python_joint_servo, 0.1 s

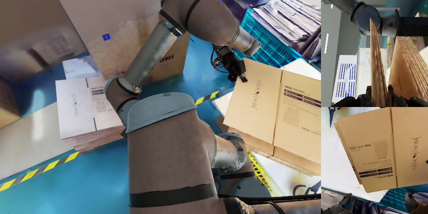R joints 44 -127 109 -95 -71 -41, 373 -301 444, 49 -3 -87, 2 100 -3, 88. L joints 72 -42 78 -35 -158 91, 477 -43 138, -63 -78 0, -1 0 -100, 30. Camera -125 20 756, 35 27 -90, 60 -80 0
right.servo_j([0.765, -2.212, 1.911, -1.657, -1.236, -0.720])
right.gripper.move(0.088)
left.servo_j([1.258, -0.729, 1.354, -0.619, -2.765, 1.581])
left.gripper.move(0.030)

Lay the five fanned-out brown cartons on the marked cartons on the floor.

left.servo_j([1.262, -0.737, 1.352, -0.614, -2.762, 1.582])
left.gripper.move(0.000)
